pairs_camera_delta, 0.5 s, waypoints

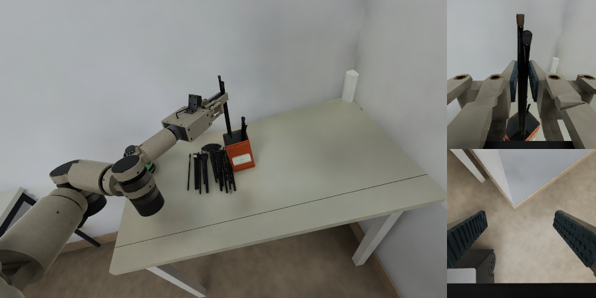R 661 536 435, 44 32 84, 84 20 -51, 76. L -7 -141 588, 55 -56 62, 82 23 -52, 13. Base. Head 32 50. Camera 624, -25 -67 -70

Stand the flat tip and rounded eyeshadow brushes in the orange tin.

R: position x=+0 y=+0 z=+0 | L: position x=+28 y=+54 z=+60 rotation rx=+3.0 ry=+1.1 rz=+0.1 grip=-13 | base forward=+0 left=+0 turn_left=+0.0
